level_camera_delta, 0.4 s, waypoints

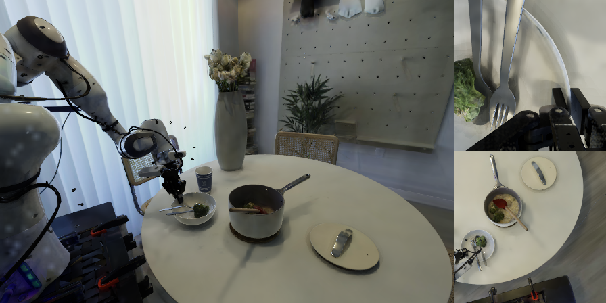R -213 511 790, 26 95 -18, -79 31 53, 7. Camera 559, -1 35 94, 100 2 0

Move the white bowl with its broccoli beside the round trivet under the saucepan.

R506507499500500500493
